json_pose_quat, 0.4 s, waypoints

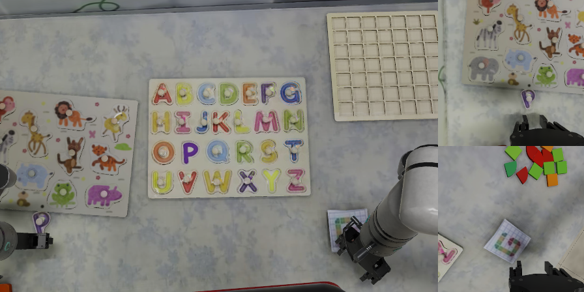R 110 -213 59, -28 2 -96, -81 -54 23, 49. L 188 327 44, 0 1 -100, -6 -100 -1, 28. Camera 158 11 867, 20 -2 -98, -8 -100 0
{"right": {"position": [0.110, -0.213, 0.059], "rotation": [0.059, 0.868, -0.476, -0.132], "gripper": 0.049}, "left": {"position": [0.188, 0.327, 0.044], "rotation": [0.003, -1.000, 0.031, 0.000], "gripper": 0.028}}

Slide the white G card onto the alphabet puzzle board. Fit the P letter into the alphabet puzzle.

{"right": {"position": [0.104, -0.218, 0.058], "rotation": [0.054, 0.904, -0.399, -0.142], "gripper": 0.050}, "left": {"gripper": 0.029}}
